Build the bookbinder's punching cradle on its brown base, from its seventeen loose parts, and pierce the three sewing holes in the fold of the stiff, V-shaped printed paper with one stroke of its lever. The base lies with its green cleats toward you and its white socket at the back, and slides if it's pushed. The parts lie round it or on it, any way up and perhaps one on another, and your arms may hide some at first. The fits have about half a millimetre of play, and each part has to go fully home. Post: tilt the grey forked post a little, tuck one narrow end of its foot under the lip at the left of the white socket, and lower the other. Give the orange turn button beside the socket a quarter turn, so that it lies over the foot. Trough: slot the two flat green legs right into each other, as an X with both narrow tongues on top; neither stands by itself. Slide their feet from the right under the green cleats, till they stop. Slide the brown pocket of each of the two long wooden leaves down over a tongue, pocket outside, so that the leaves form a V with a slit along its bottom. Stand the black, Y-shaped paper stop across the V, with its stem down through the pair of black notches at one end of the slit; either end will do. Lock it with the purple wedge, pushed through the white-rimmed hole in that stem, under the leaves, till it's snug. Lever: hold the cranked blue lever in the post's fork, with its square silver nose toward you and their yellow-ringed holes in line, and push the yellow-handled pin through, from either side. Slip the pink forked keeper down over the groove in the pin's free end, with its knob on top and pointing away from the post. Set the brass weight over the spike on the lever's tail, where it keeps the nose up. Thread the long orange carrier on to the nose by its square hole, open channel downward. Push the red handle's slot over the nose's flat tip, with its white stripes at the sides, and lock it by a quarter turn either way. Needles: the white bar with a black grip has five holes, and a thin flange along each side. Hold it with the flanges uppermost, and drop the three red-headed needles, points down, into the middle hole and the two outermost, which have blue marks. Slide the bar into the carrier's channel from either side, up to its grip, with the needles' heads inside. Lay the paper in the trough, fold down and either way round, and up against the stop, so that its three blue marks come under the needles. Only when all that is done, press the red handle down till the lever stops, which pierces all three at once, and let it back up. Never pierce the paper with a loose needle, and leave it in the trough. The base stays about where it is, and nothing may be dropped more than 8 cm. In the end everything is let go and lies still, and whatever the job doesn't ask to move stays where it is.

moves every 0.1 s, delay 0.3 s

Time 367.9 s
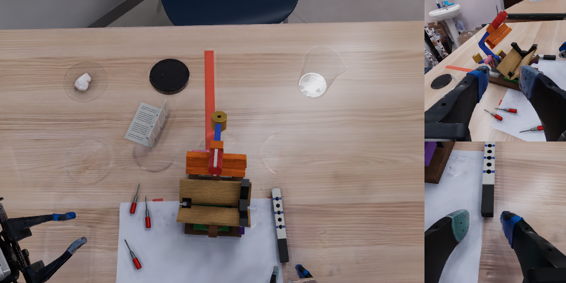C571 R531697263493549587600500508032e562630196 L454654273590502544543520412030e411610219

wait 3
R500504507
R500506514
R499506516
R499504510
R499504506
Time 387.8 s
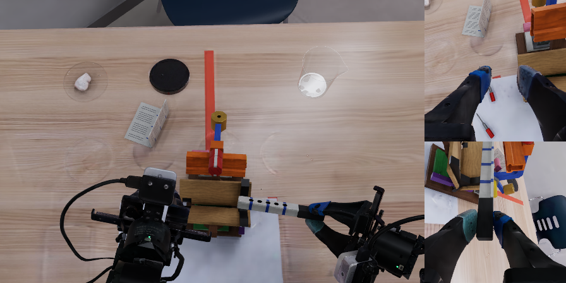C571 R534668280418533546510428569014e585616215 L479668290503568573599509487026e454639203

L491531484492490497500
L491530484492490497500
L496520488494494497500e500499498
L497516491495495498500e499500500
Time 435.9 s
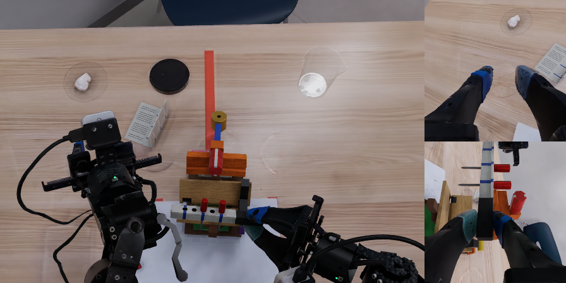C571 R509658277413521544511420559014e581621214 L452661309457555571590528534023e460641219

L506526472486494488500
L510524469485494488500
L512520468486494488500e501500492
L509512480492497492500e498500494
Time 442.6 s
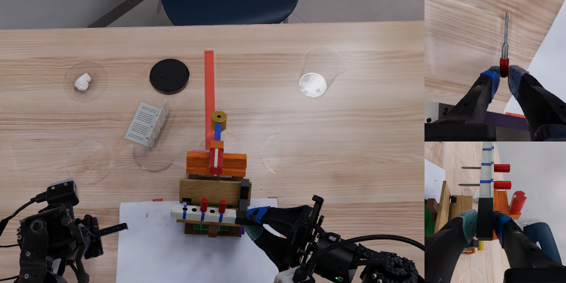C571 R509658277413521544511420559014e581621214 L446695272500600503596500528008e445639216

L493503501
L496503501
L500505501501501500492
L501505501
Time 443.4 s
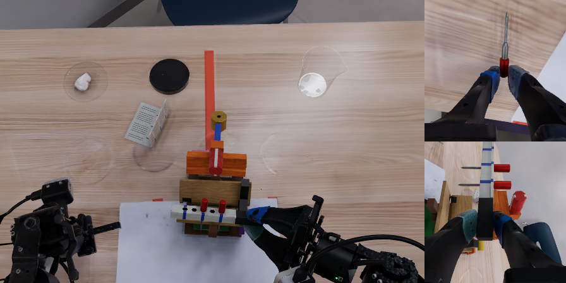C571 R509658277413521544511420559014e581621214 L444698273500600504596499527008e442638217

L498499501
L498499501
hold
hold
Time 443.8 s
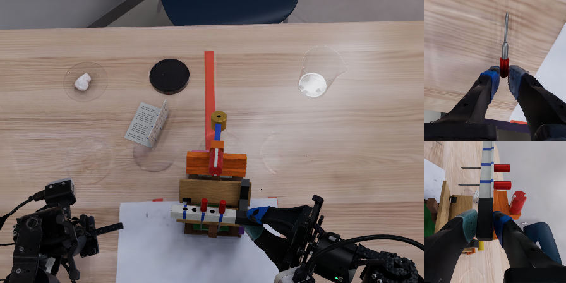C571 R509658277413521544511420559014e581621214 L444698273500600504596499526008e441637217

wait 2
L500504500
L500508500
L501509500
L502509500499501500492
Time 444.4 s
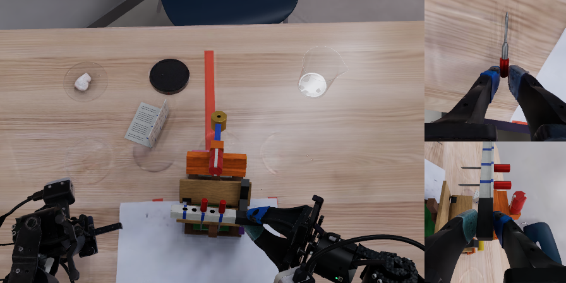C571 R509658277413521544511420559014e581621214 L443698274499600505596499526008e441637217

L503508500
L502508500
L502507499e497499502
L502504499e496499502
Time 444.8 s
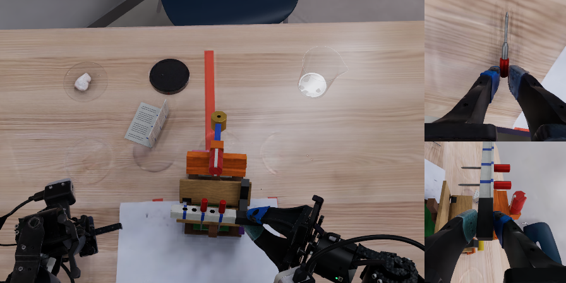C571 R509658277413521544511420559014e581621214 L443701274498600504597500526008e441637218

hold
hold
hold
hold
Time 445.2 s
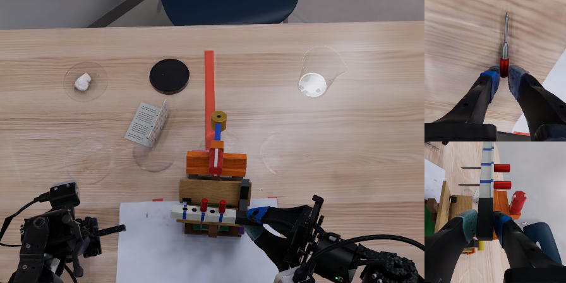C571 R509658277413521544511420559014e581621214 L444703273499600504597500525008e440637218

L501501500500500500515
L501501500500500500515
L501500500500500499512
hold
hold
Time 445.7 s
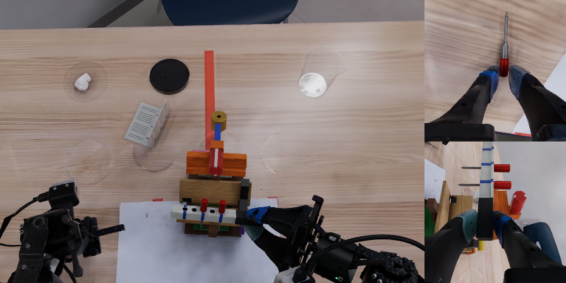C571 R509658277413521544511420559014e581621214 L443703274499600504597500525020e440637218

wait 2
L499487498
L498475496500500501500
L497475500506504506500
L497483501510509510500
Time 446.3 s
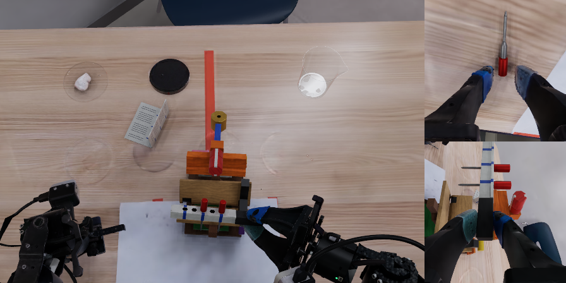C571 R509658277413521544511420559014e581621214 L444702273500600503597499525022e440637217

L500492498510512511500
L501496496510513510500e490493483
L501498496510512510500e491493483
L499498495510512512500
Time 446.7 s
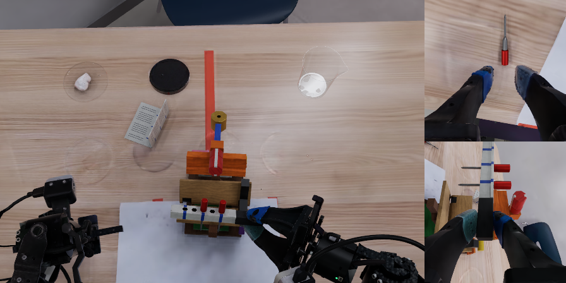C571 R509658277413521544511420559014e581621214 L443694275491599514598507518022e437636214

L501498496510513511500
L502498495509513510500
L500498495509513510500
L501498496509513510500
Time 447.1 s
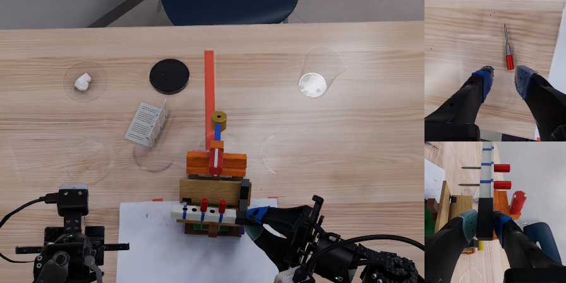C571 R509658277413521544511420559014e581621214 L443692275479593532598521504022e435634208

L500499495509513510500
L501498496509514509500
L500499495508514510500
L498501495507514510500e498494488
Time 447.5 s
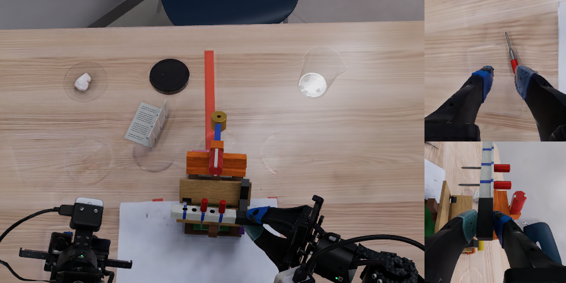C571 R509658277413521544511420559014e581621214 L443691275473582551592537489022e433631203

L498501495507514510500e499494488
L499501494507514509500
L500500495507514509500
L499500495507515510500
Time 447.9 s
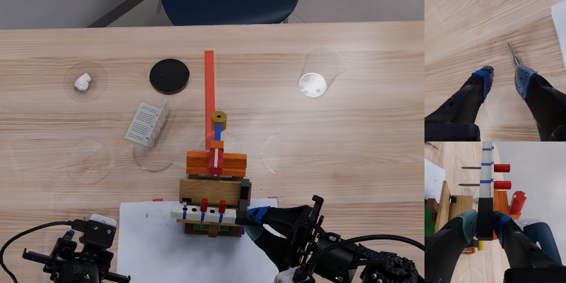C571 R509658277413521544511420559014e581621214 L443689276474571565584550478022e431629199

L499500496506516510500
L498501496506516510500
L498500498506516509500e496495495
L498500497505516509500e497495495
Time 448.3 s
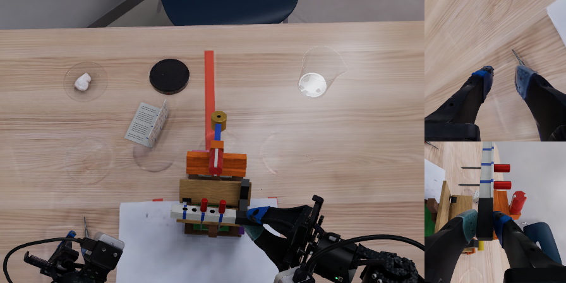C571 R509658277413521544511420559014e581621214 L443689275481560578571563469022e429626197

L497499498505515509500
L498499500505516510500
L497499500504517510500
L499500499503517510500
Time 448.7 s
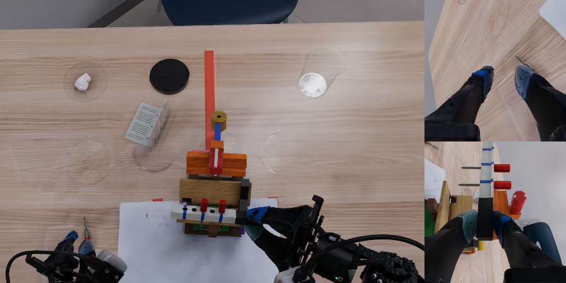C571 R509658277413521544511420559014e581621214 L444688275495550586552575459022e427624196

L499499500503517510500e494495503
L499499500503518509500e495496502
L497499500503517509500
L496499500502516510500
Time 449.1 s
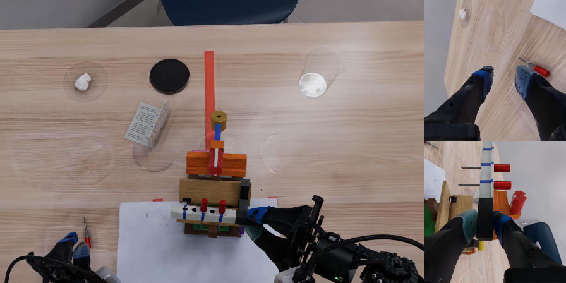C571 R509658277413521544511420559014e581621214 L444688274510546588530583453022e424621198

L497499501501517510500
L498498501501518510500
L499499501500517511500
L499499501499517511500
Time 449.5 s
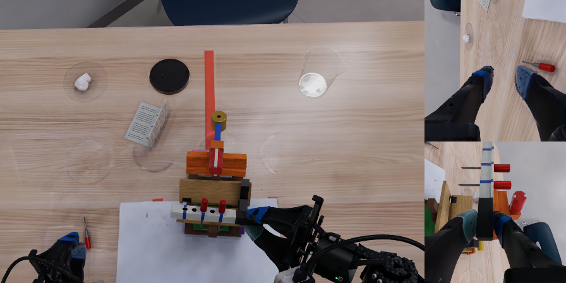C571 R509658277413521544511420559014e581621214 L444687274525545585508587451022e421619200

L500498501499518510500
L500498502499518510500
L499499502498517511500
L498499502497516511500
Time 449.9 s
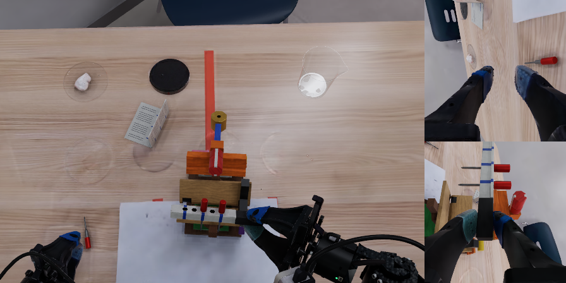C571 R509658277413521544511420559014e581621214 L444687274539551577484586451022e417616204

L499498502496516511500
L500498502496516511500
L500498502496516512500
L500498502495515512500
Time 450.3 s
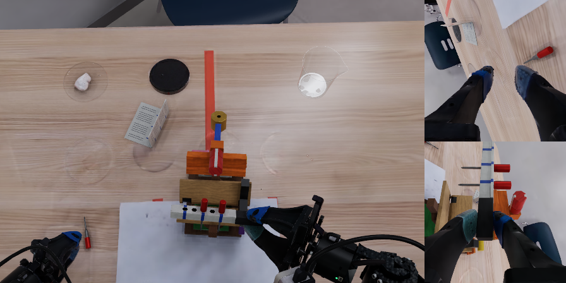C571 R509658277413521544511420559014e581621214 L443688273546562564461579452022e414613208

L500497503494514512500
L500497504494514512500
L501497505497509507500
L501496506500503502500
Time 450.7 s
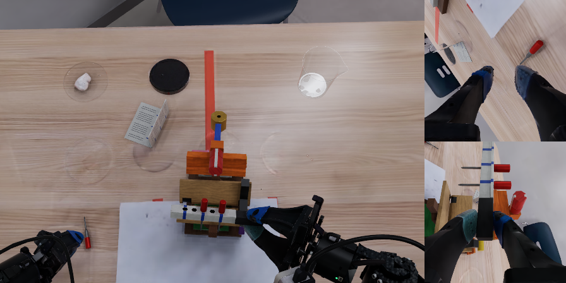C571 R509658277413521544511420559014e581621214 L443688272547573549442567455022e412610211

L501498502
hold
hold
L500501499497505505500
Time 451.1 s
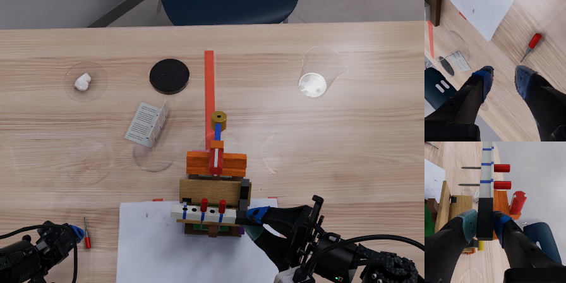C571 R509658277413521544511420559014e581621214 L442688274545579542432560458022e411610214

L500502499493510510500
L501499503492511512500
L503498506493511512500
L504498507493510512500
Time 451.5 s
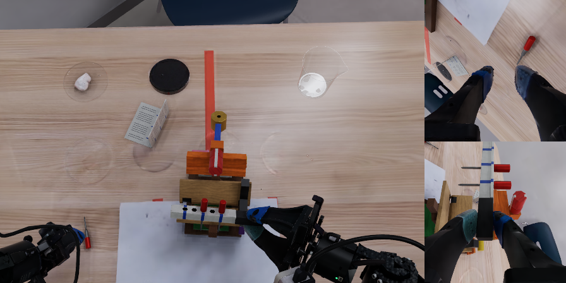C571 R509658277413521544511420559014e581621214 L442689272542583535427555459022e411610215

L505498507492509512500
L505498508492508512500
L506498508491507512500e506502529
L504499508491506513500e506498533
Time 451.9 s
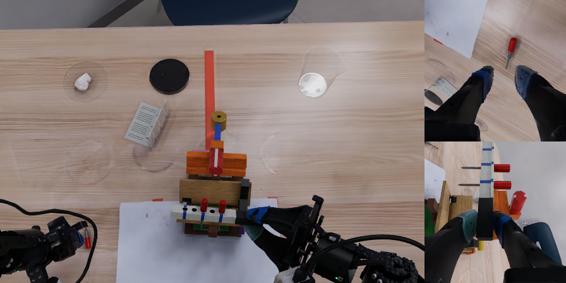C571 R509658277413521544511420559014e581621214 L440690271528594517413533464022e412611221

L500498511492507514500
L500499514496505510500
L503502511499503505500
L502505506499502503500
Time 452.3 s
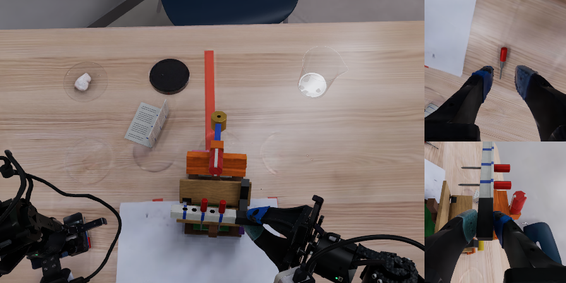C571 R509658277413521544511420559014e581621214 L440690270508600496405507470022e414612231

L501507502498502503500
L501506502498501503500
L502503503
L502501502e501497506
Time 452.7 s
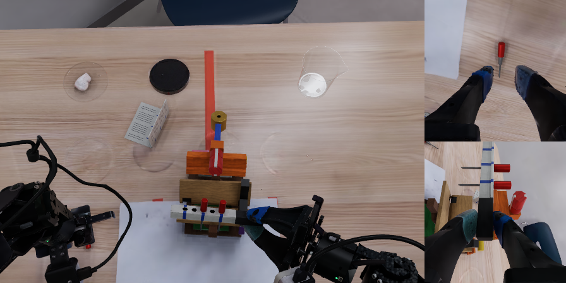C571 R509658277413521544511420559014e581621214 L440692272503600493404501473022e416612237

hold
L500499502
L500499503
hold
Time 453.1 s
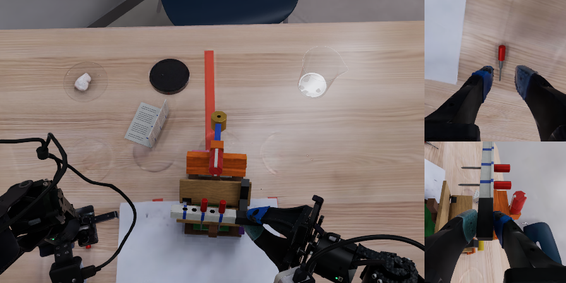C571 R509658277413521544511420559014e581621214 L441693272501600491404499473022e417612239

hold
L501509500
L500516500501501499500
L502518498
L502513496
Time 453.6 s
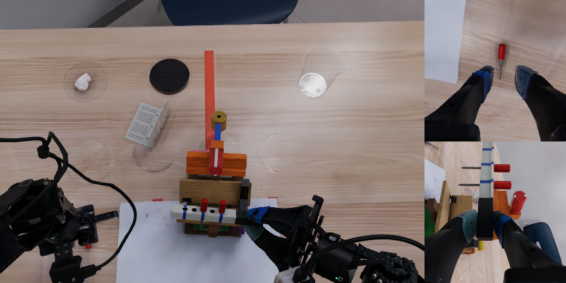C571 R509658277413521544511420559014e581621214 L440693273500600492404498473022e418612240

L503510497
L503510498
L502510497
L502509497
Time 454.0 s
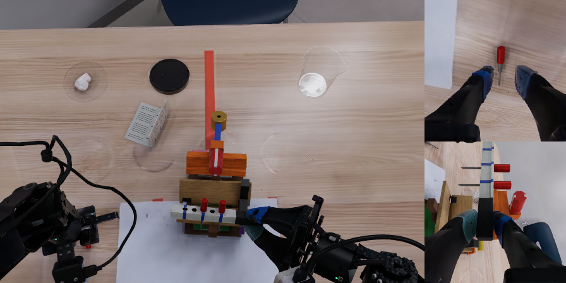C571 R509658277413521544511420559014e581621214 L440698273501600493403499474022e419615240

L502506497
L503507498
L502508498
L502507497
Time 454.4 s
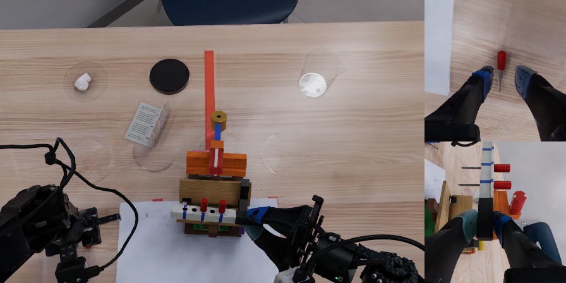C571 R509658277413521544511420559014e581621214 L440701273501600493403499474022e420616240

L502504497
L502502498
L502501498500501499478
L502501498500501499477
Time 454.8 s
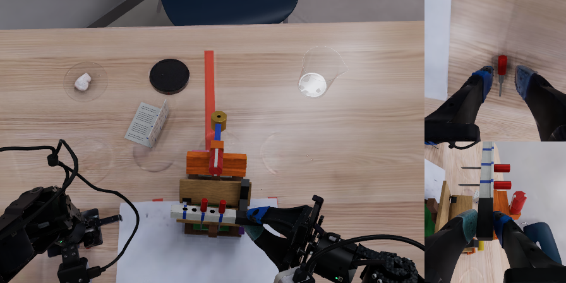C571 R509658277413521544511420559014e581621214 L440703273501600493404499474022e421617241

L501501498499500500490
L500501498499500500493
L501501498500500500493
L501501499500500500493
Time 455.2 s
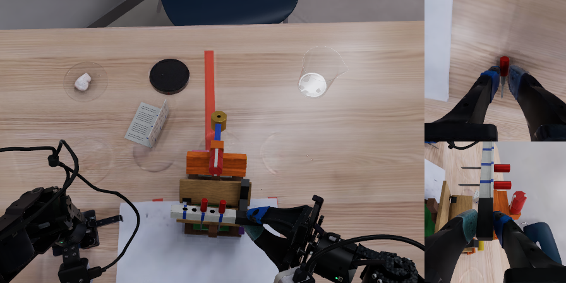C571 R509658277413521544511420559014e581621214 L441703273502600493403500474008e421617241

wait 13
L501486500
L502472500499499499492
L506467505498492494492
L508470511499486491492
L511476510498484490492
L512480507497485489492
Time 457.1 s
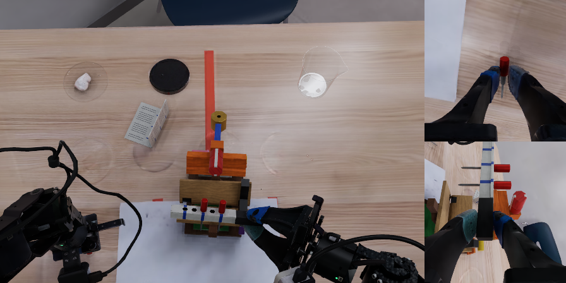C571 R509658277413521544511420559014e581621214 L443697270506599488404502471008e419615240

L512481507497485489492
L512481507497484489492
L512482506496484489492
L512482506496484489492
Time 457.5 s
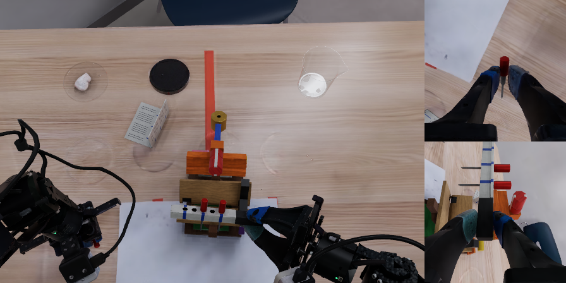C571 R509658277413521544511420559014e581621214 L449690272521597487413513453008e417613238

L512482507496484489492
L511483507497484490492
L510483508497484491492
L509482507497485491492
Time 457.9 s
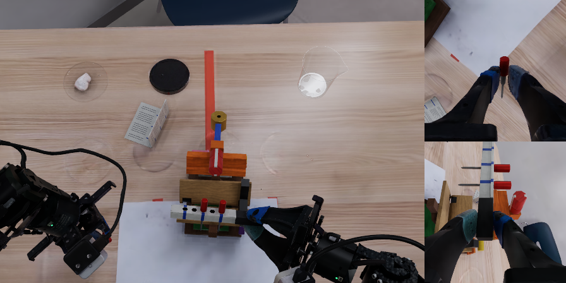C571 R509658277413521544511420559014e581621214 L455684273541590487429523434008e416612236

L509480509498485490492
L510481508497485490492
L511482507497485490492
L511483506497485490492
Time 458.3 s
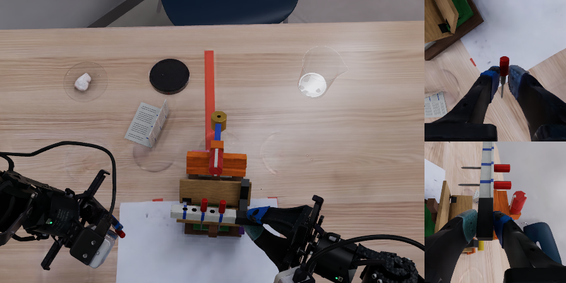C571 R509658277413521544511420559014e581621214 L462678274557582493450528418008e414610235

L512483504496485489492
L513483504496485489492
L513483504496485489492e495492494
L513482504496485489492e495491495
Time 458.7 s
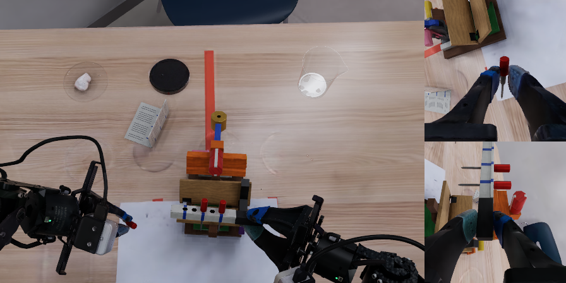C571 R509658277413521544511420559014e581621214 L469670276572570503477528407008e412608232

L510483504497486491492
L512480507498485490492
R501495486504503497490 L512483505497485490492
R501490472508506494490 L512483505497485489492
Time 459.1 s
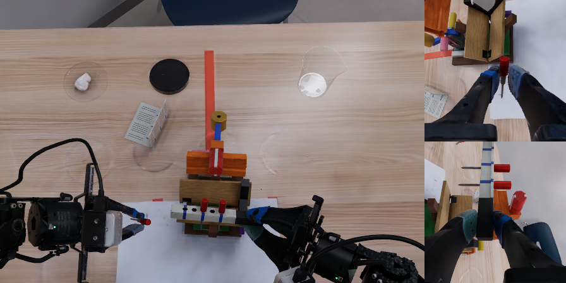C571 R509658277413521544511420559014e581620213 L476664277580558516502524403008e411607230

R498492474504502497490 L507488503499491493492
R498493477506504497490 L507488503498491494492
R501492475512509494490 L509484506497487491492
R498501477512509494490 L513481505497485489492
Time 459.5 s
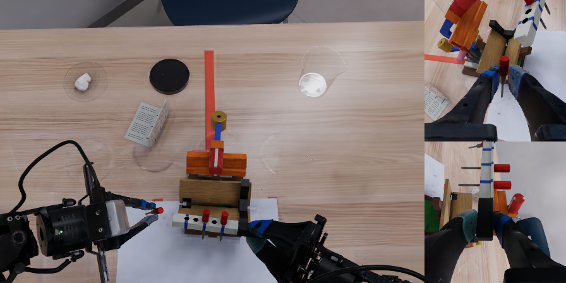C571 R510657271416522549509416554014e583617209 L480659278583548528522517404008e410606227

R498510489511509495490 L513482503496485489492
R500510499506507498490 L514481503496485489492
R500506498 L514481504497485489492
L515481504497486488493
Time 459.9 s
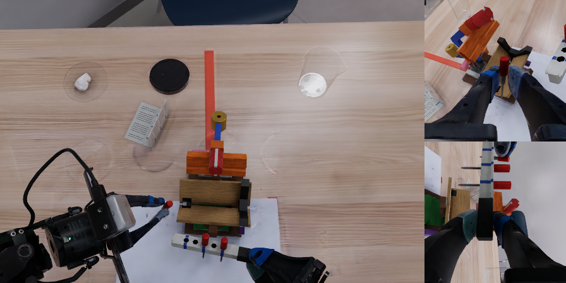C571 R510656264425519563506407535014e583614202 L486652280582537543544506410008e410607225

L516481503496486487493
R500507506503502500490 L512486502498490491493
R500512512506504499490e483517494 L508492500500495495493
R500514514506504499490e481518495 L504495502500497497493
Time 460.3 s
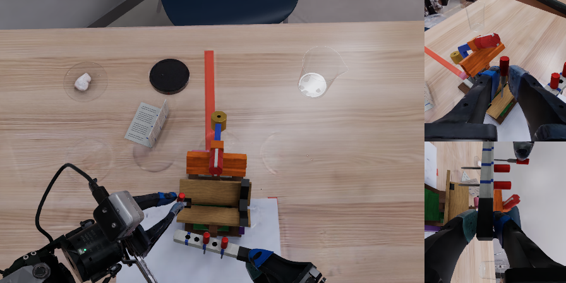C571 R510658264426519565506406535014e580617200 L491646282576528558562493422008e411609224

R501510512505503499490 L503495502500497497492
R501509510504502499490 L502495503501498497492
R500506508504501499490 L501496503
R499505507503501499490 L501496503502498499492
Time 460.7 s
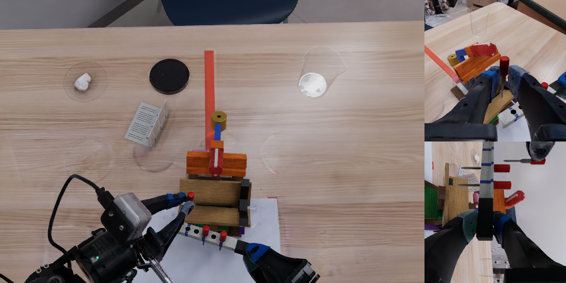C571 R510663267429515569507404529014e575621199 L493645281574526562566488426008e412611223

R499503505 L500496503
R499501502e492504496 L500498502
Re493503494 L499500502
L498503502
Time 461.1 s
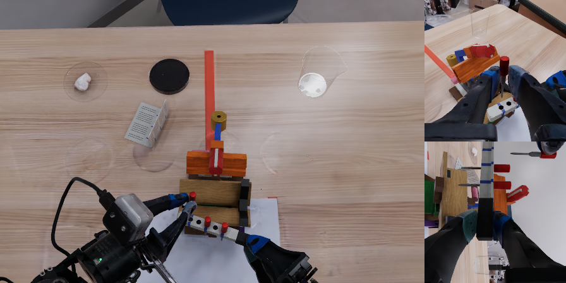C571 R510665270431514571506403525014e573624200 L494645281574525563567486427008e412612223

L498502502
hold
L500497502
L500497502
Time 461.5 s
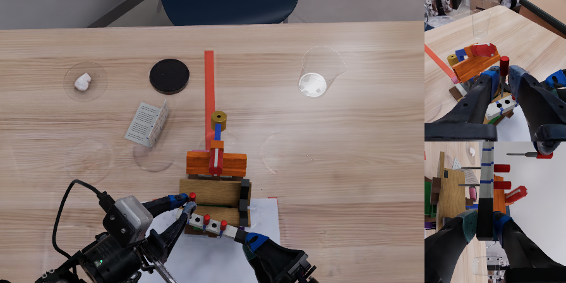C571 R510664271431513571507403524014e571625199 L493647281573525564568486427008e413613223

L500497503
L499498503
L500498502
hold
